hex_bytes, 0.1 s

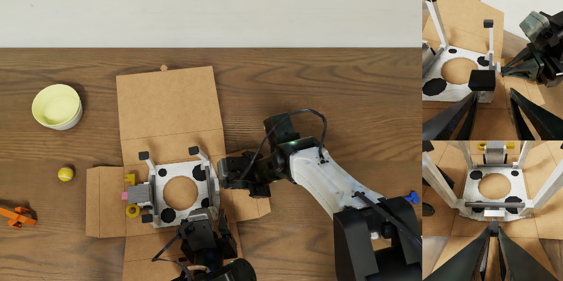R 43 781 197, -70 71 -10, -13 0 99, 12. L 2 750 115, 6 46 89, 94 -33 11, 50. Camera 818, 0 93 37, 100 0 0

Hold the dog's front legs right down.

800800800800800800EFB80080080080080080075F
